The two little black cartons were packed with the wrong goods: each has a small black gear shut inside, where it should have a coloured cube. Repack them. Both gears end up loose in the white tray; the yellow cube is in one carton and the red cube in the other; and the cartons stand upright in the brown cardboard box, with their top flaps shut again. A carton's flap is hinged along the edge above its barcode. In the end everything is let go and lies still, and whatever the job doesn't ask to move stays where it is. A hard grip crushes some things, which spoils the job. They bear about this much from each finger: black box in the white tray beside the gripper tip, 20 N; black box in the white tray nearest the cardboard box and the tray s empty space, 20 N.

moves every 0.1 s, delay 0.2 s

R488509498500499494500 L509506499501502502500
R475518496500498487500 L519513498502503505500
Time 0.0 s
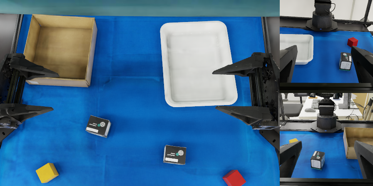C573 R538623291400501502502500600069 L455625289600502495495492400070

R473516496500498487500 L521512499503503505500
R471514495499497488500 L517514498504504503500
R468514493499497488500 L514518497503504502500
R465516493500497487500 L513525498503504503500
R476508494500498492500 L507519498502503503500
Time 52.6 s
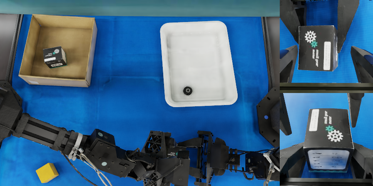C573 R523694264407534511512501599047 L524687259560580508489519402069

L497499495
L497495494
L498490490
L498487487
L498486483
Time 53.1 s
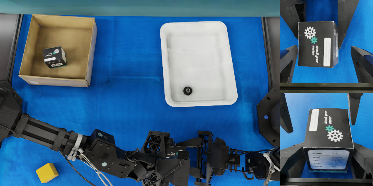C573 R523694264407534511512501599047 L523686259558581510489519403069

L497485478
L495488470
L494489464
R499500503 L493493457
R499500504 L491496451498502500500
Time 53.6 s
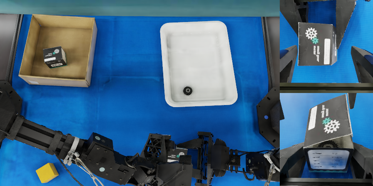C573 R523694263407534510511501599047 L523681256558581511490520403070

R499500503 L491501459499503501500
L492506479
R501500498 L493510495
R500500498 L489509501
L485507501
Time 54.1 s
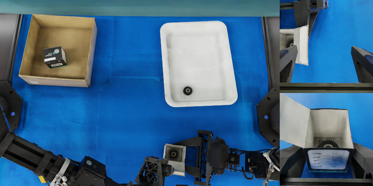C573 R523694264407534512513501599047 L520676242559580507487518403070

R500500498 L483504501
L485501500
L487501500
L487502501
L488501500
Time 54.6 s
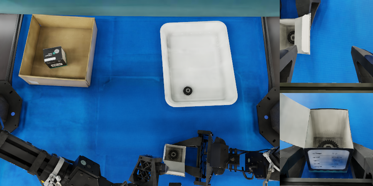C573 R523694264407534512513501599047 L516677243559581509488519402070

L488501501
L490503500
L493504500
L495505500
L495505499
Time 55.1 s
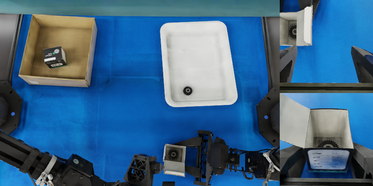C573 R523694264407534512513501599047 L513676243559581509488519402070

L496505499
L496505499
L496504500
L497503500
hold
hold
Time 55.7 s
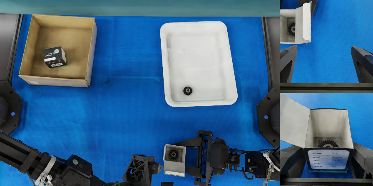C573 R523694264407534511512501599047 L512677243558581509488519402070

hold
R502488504499501500500 L485498500499496501495
R503476509497502500500 L471494499497493501495
R503466512496503501500 L462492498497491501492
R505464521492506501500 L459494498497492502494
R507466529489509502500 L458497501498491503500
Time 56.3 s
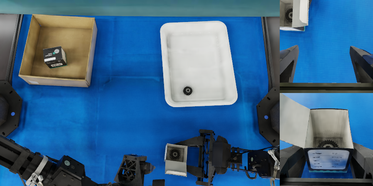C573 R524689264407535510512503599047 L504675243557582510496516401064

R508466533487511502500 L458498502498491503500
R505477524491508501500 L472500503499494502500
R506480526491507501500 L472501503499494502500
R508480530490508501500 L467503504498492502500
R510476537488510502500 L460502505498491503500
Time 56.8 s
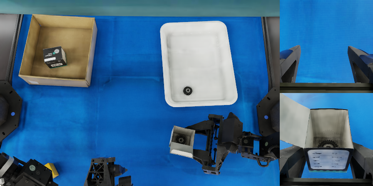C573 R527678274408536515522517596047 L490673242553584513506511401061

R507483527491507502500 L472503502499495502500
R508486528491507501500 L472504502500495503500
R510486531490507501500 L467505503499493503500
R511483539488509502500 L461505504498491503500
R507488528492507501500 L472505502499494502500
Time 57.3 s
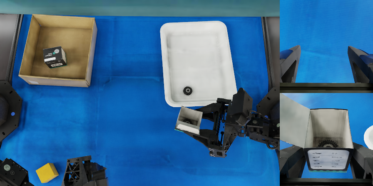C573 R532670287409537519532533589047 L475672244550585515519506402061

R508492529492507501500 L473506504500494503500
R510493531489508501500 L469506505500493503500
R510492536489509501500 L468506505500493503500
R511496537487511501500 L465508503499493504500
R511500537485511501500 L462508504499492504500
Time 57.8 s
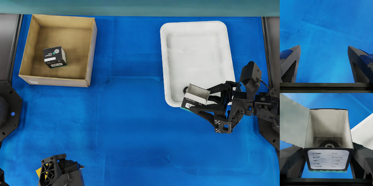C573 R536667299411539523540547578047 L463671244547586517529503404061

R511504535484512501500 L462510505499492504500
R511508534485512500500 L464510505500493504500
R507512525485511500500 L469511505501493503500
R506516520485512500500 L472510505501494503500
R504517515484512500500 L475511505501495503500
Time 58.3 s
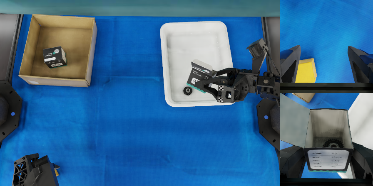C573 R542669314415544529553569550047 L447672245543589517541498409061

R502516512483512501500 L477513505501495503500
R501514510483513501500 L480514505501495503500
R500512509483513501500 L482515504502496503500
R500510507482514501500 L485515504502497503500
R498508506482514502500 L486515505503497503500
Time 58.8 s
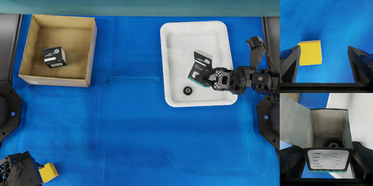C573 R544677317420551531558579522047 L439674245540590518547496412061

R497503506489509501500 L491512504503498503500
R496502505489508501500 L491511504503498503500
R496502505487509502500 L491511504503498502500
R496501505490508501500 L492511505503498502500
R496499506481516507500 L492511505503499502500
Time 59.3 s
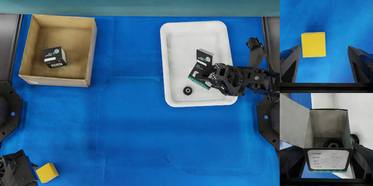C573 R545681317424557531558581492047 L435676246538591518551496414061

R496498506469526512500 L492511504502498502500
R496498506462532516500 L492511504502498503500
R497498506461532517500 L491511504503498503500
R497497506461532517500 L494510504503499502500
R497497506461532517500 L496508504503500502500
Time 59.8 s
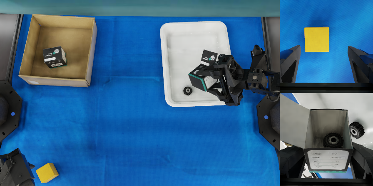C573 R544682315425559531528569434047 L432678246537591518553495416061

R498498505461533516500 L497507504504500502500
R498499505461533516500 L498507504504500502500
R498498504477520517500 L498508505504500502500
R497498504495508517500 L498508504504500502500
R498499503503502511500 L499507504503500502500
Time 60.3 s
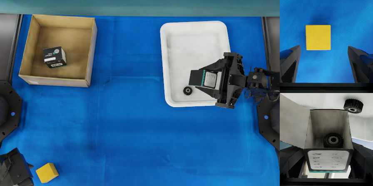C573 R543681315425558532478524405047 L431678246537591518553495416061

R500500504502501505500 L499505503
R501501503 L499503502
R501501503 L499502501
R502503504
R501502504
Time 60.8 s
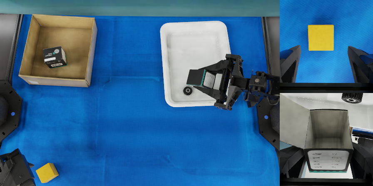C573 R542680314419548533473520406047 L431680246536591520553498416061

R501501503
R500500502
hold
hold
hold
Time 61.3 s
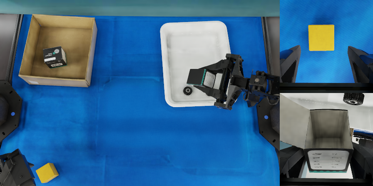C573 R542681315420549534473520406047 L431680247536591520553498415061

hold
R500488500502500504500 L504513505500499500495
R500475500504500508500 L507526510500499499495
R500466500505500512500 L507530509
R500465500505500512500 L504526505
R500477500524491499500 L502519502
R500488500543483487500 L502514501
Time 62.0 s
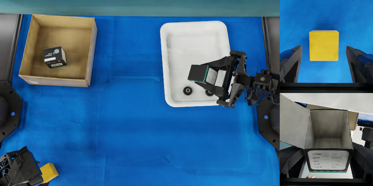C573 R542671316415538536470521407047 L432689249536591521554498416057

R501497499553479479500 L502507501500499500495
R501498499555478478500 L501503501500499500495
R501498499556478477500 L501500501500499500492
R500499499556478477500 L501500500500499500492
R500499499556477477500 L501500500500499500492
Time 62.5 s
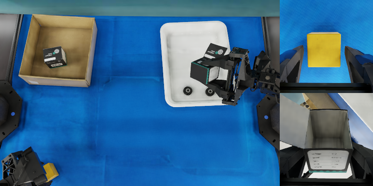C573 R543669317414534537506580440047 L432692249536591521553499415052

R499498499556477477500 L501500500500499500492
R486493493542482485500 L501499500499499500492
R472488488526486493500 L501499500499499500492
R471488487513491498500 L501499500499500499492
R467490487510492500500 L501499500499500499495
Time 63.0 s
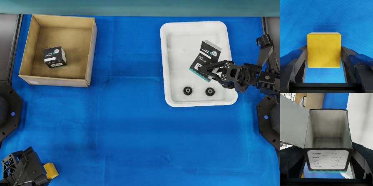C573 R542669319413535536543588520047 L432693249535591522554499416041

R463494487511493500500 L501499500500500500495
R457494484512491500500 L500499500500500500506
R456495482513491500500
R456497482513491500500
R456498482512491500500
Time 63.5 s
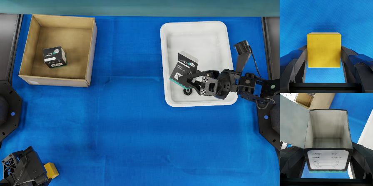C573 R527667313411533531543581540047 L432693249536591522554499416040

R456499481512491499500 L500493500
R457500482512492500500 L501486501
R457500481512491500500 L501481502
R457502481512491500500 L503479502500503500500
R457503482513491500500 L504479502499505500500
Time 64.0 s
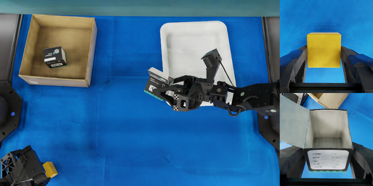C573 R510670307409532526541570559047 L432690250535591522554499416040

R458503481513491500500 L505479503499506499500
R459505481512491500500 L506480505499506499500
R459506481512490501500 L506482507500507499500
R460508480512490501500 L506483510500506500500
R461510481514490501500 L507484514500507500500
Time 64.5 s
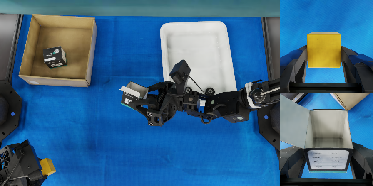C573 R493675301407532520535555575047 L434681252537591518547498412040

R463512481515489500500 L508484516500508500500
R472506484511491501500 L506489513500506500500
R477506486512490501500 L507489514500506500500
R478508487515488500500 L509488517500508501500
R480509489518487500500 L512486521500509501500
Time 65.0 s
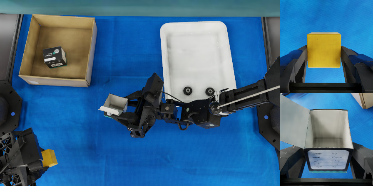C573 R480685296406532514526538589047 L437674258539591514537498407040

R484508491518487500500 L514487522500509500500
R488505495518487500500 L514489522500509500500
R490502498517488500500 L515490522499509500500
R492499499514490501500 L516491522499508500500
R494497499511493501500 L517492521499508500500
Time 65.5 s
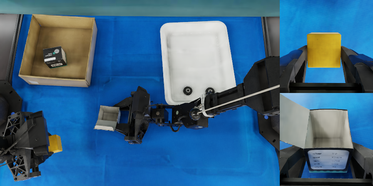C573 R474694292407536503507510599047 L443667269540591508522499402040

R496496499506496501500 L519493520499509500500
R496494500 L521492520499509499500
R497494500 L524492519498508498500
R497494500 L526491517498508498500
R498494500 L528493516498507498500
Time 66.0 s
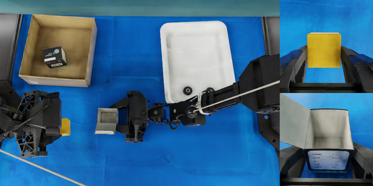C573 R473694292407536501501501600047 L448666279540592503508500400040

R498494500 L530495517498505499500
R498494500 L532497515498502499500
R498494500 L533498514
R498494500 L535501510
R498495500 L535504507
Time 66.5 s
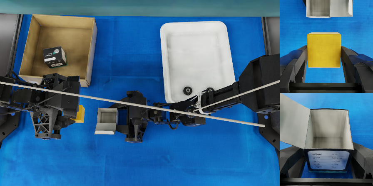C573 R473694292407536501501500600047 L458664287540592498499499400040

R498495500 L526502503
R498495500 L523503499
R498495500 L522505497
R498495500 L522506497
R499496500 L519503497
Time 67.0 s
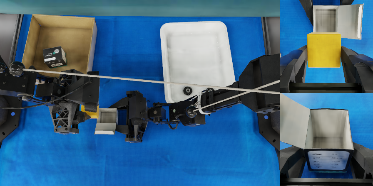C573 R473694292407536501501500600047 L467667290539592498500498400040

R499496500 L516503496
R499496500 L515503496
R499497500 L514503495
R499498500 L514503496
L514503495
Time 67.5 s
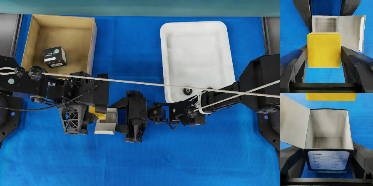C573 R473694292406535501501500600047 L471670290539592498500498400040

L513501495500501497500
L511499495
L509498495
L508497495
L508497495
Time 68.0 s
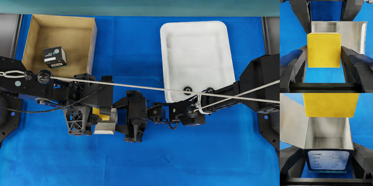C573 R473694292406535501501500600047 L473672290540592499500498400040

L508497496
L506497497
L503499498
hold
hold
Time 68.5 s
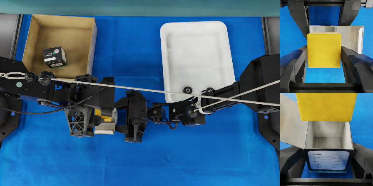C573 R472693292406535501501500600047 L475672289541591498499498400040

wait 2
L500505501
L500511503
L499514502
L496516502
L494516502
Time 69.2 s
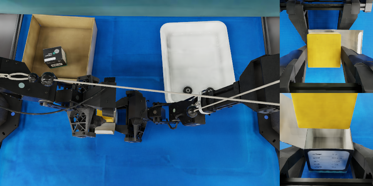C573 R472693292406535501501500600047 L476673288543590498499498400040

L494516502
L494517503
L494517503
L494516503
L493516503
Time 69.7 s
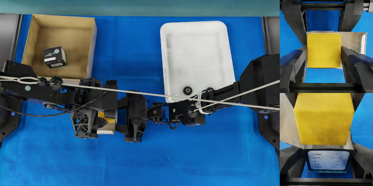C573 R472693292406535501501500600047 L477677288543590498499498400040

L493514503
L491513503500500503500
L490512503500500504514
L490511503500500504512
L491509503500500503507
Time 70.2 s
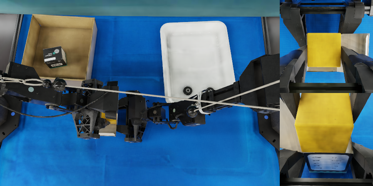C573 R472694292406535500500500600047 L478679288545589497499498400043

R501502500 L492506504
L494504503
L497502502
L498486501
R501502500 L498471501
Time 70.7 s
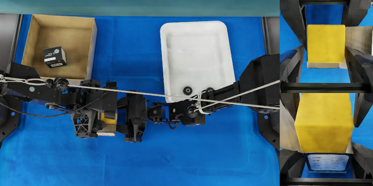C573 R472693292406534500500500600047 L475682289542591497499497400052

R501502500 L501459498500500499518
L505454496500500498518
L505467483500500498511
L505481471
L505502465500502497500
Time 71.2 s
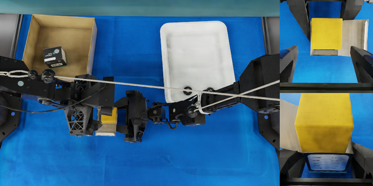C573 R472693292406535500500500600047 L473672289539592498500497400068

L505514468500502497500
L504526481
L501531492
L499522504
L500500500500500500500
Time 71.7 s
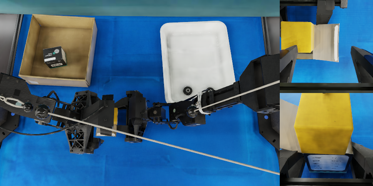C573 R473694291406535500500500600047 L474674279541591498500497400069

L500500500
L498498497
L504495497
L504495496
L504495497
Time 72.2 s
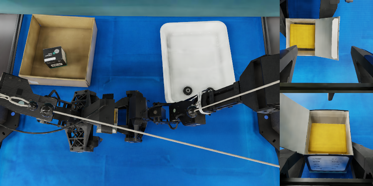C573 R473694292406535500500500600047 L473676280539592498501498400069

R500501500 L506501496500502496500
R500502500 L508506495500503495500
R500503500 L507510499500502496500
R500505500 L503513504
R500506500 L501502512
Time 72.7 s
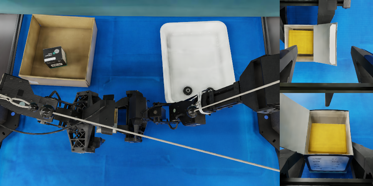C573 R473693292406535500501500600047 L475677279543590497499497400069

R500506500 L500490518
R501507500 L500484527
R501507500 L502480530
R502509500 L504488532
R501508500 L505496530
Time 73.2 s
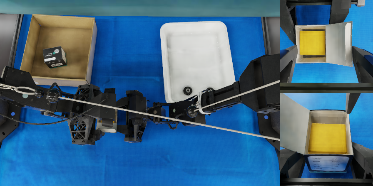C573 R472693292406534500501500600047 L475677286542591497497498400069

R501506500 L505500523
R501504500 L504506515
R501504500 L502511509
R501504500 L501513507
R501503500 L500512506
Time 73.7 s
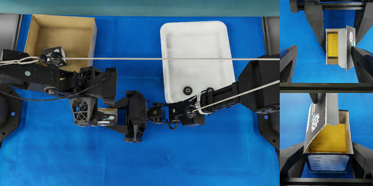C573 R472694292406534500501500600047 L476676296544590497498498400069

R501503500 L499511504
R501502500 L499511503
R501502500 L499511501
L499511501
R501502500 L498510501
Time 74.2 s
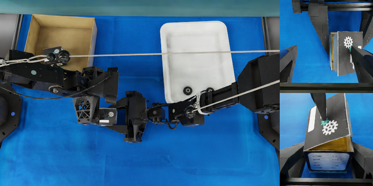C573 R472694292406534500501500600047 L477680298544590497498498400069

L498507501
L498505501
L499503501
L498502501
L498502501
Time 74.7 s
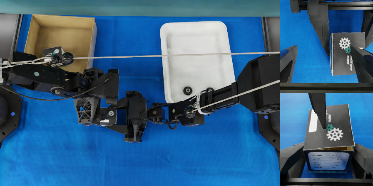C573 R472694292406534500501500600047 L477683298544590497498498400069

L498502501
L499502501
hold
hold
hold
